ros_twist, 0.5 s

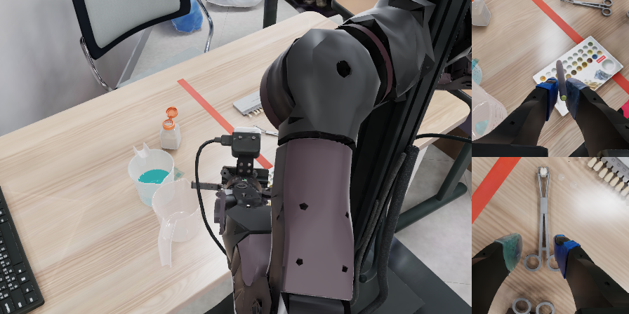R 294 -100 59, 39 31 -87, 62 -79 0, 26. L 160 117 143, 62 -52 -59, -65 -76 -1, 6. Camera -241 428 748, 55 -39 -74, -58 -81 0

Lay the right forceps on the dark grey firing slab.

right_twist: {linear: {x: 0.026, y: 0.017, z: -0.011}, angular: {x: 0.01, y: -0.01, z: 0.05}}
right_gripper: {position: 0.027}
left_twist: {linear: {x: 0.000, y: 0.000, z: 0.000}, angular: {x: 0.00, y: 0.00, z: 0.00}}
left_gripper: {position: 0.000}
